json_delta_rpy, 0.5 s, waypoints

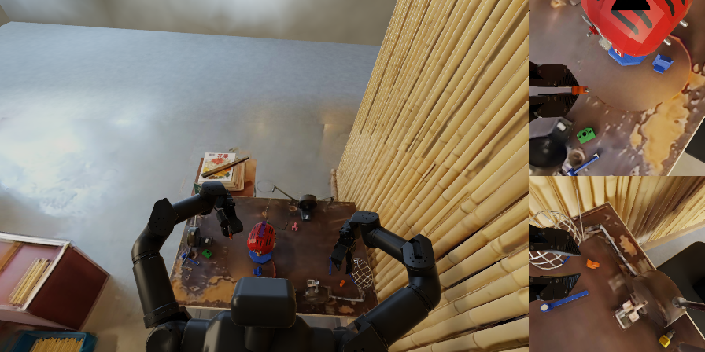R 363 -374 105, -28 -16 -95, 51 81 -29, 29. L 497 173 139, -1 0 -100, -50 87 1, 8. Camera -99 -3 1261, 66 1 -75, 5 -100 2

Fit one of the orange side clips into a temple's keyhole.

{"right": {"position": {"x": -11.1, "y": -6.8, "z": -40.6}, "rotation": {"roll": 0.2, "pitch": 1.2, "yaw": -1.1}, "grip": 0.28}, "left": {"position": {"x": -8.6, "y": -8.1, "z": 4.5}, "rotation": {"roll": 0.3, "pitch": -0.3, "yaw": 14.8}, "grip": 0.00}}
